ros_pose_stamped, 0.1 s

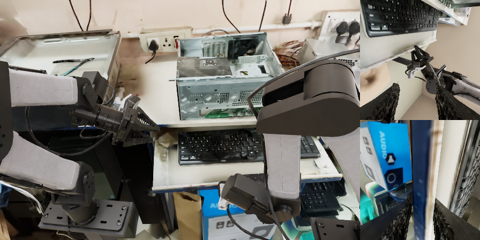R 179 -92 -96, 76 10 -64, 64 10 77, 28. L 186 173 95, 14 -83 -53, 9 -52 85, 45. Camera -250 2 549, 73 15 -67, 13 -99 -8
right_pose: {position: {x: 0.1786, y: -0.0920, z: -0.0957}, orientation: {x: 0.591, y: 0.687, z: 0.314, w: 0.282}}
right_gripper: {position: 0.0280}
left_pose: {position: {x: 0.1863, y: 0.1730, z: 0.0946}, orientation: {x: 0.872, y: 0.076, z: 0.039, w: 0.482}}
left_gripper: {position: 0.0449}

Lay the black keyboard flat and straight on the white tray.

right_pose: {position: {x: 0.2230, y: -0.0839, z: -0.0939}, orientation: {x: 0.581, y: 0.688, z: 0.329, w: 0.284}}
right_gripper: {position: 0.0000}
left_pose: {position: {x: 0.1863, y: 0.1731, z: 0.0946}, orientation: {x: 0.872, y: 0.076, z: 0.039, w: 0.482}}
left_gripper: {position: 0.0462}
